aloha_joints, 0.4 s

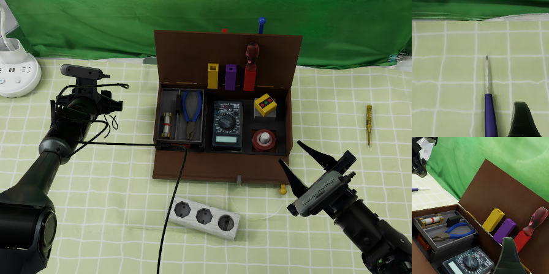R joints 11 67 -34 -57 -36 23, 327 -127 285, 76 63 -15, 63 -66 42, 39. L joints -3 112 -77 17 15 -14, 527 305 108, 70 5 -71, 0 -100 -7, 36. Camera 11 9 1027, 42 3 -91, 7 -100 0
[-0.052, 1.952, -1.347, 0.304, 0.257, -0.238, 0.36, 0.187, 1.168, -0.599, -0.986, -0.620, 0.406, 0.40]

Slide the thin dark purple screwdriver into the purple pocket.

[0.018, 2.103, -1.602, 0.109, 0.553, -0.104, 0.36, 0.054, 0.978, -0.399, -1.012, -0.868, 0.252, 0.41]
